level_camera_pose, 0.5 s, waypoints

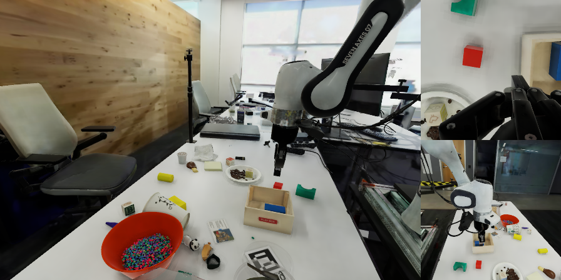R 228 323 607, -2 100 0, -31 0 -95, 2. Camera 430, 0 33 94, 100 -1 0
R557581402498600500469500405002

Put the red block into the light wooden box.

R563584413500600500457500410057
